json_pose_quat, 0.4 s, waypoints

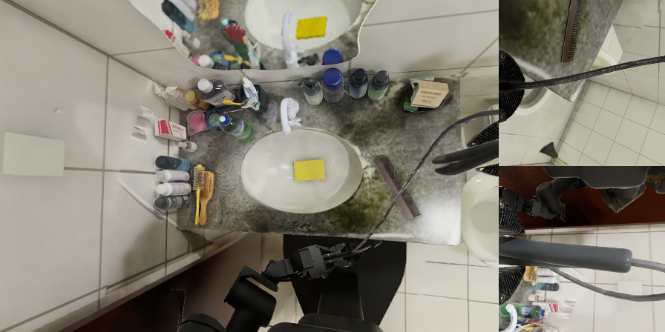R 355 -212 415, -27 95 -18, 96 27 0, 34. L 116 -42 68, 20 -89 -41, -89 -34 30, 5. Camera 308 -5 982, 5 29 -95, 2 -96 -29
{"right": {"position": [0.355, -0.212, 0.415], "rotation": [0.511, -0.462, -0.613, -0.387], "gripper": 0.034}, "left": {"position": [0.116, -0.042, 0.068], "rotation": [0.403, 0.734, -0.408, 0.363], "gripper": 0.005}}

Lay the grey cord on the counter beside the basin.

{"right": {"rotation": [0.511, -0.463, -0.613, -0.386], "gripper": 0.000}, "left": {"position": [0.107, 0.041, 0.151], "rotation": [0.337, 0.746, -0.307, 0.485], "gripper": 0.000}}
